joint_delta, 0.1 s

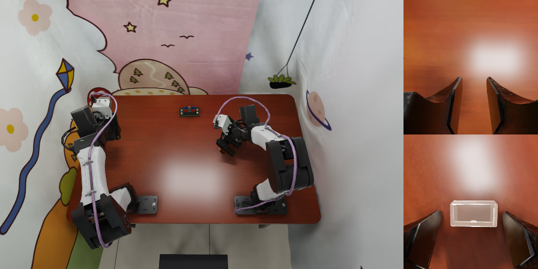R joints 10 85 37 -16 -36 -50, 264 -125 28, 23 64 -73, 93 -36 -2, 85. L joints 23 55 41 -28 18 16, 267 320 149, 76 0 -65, 0 -100 1, 33. Camera -179 -43 970, 46 2 -89, 1 -100 -2

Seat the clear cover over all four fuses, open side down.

R501501500504503500501 L500500500500500500499
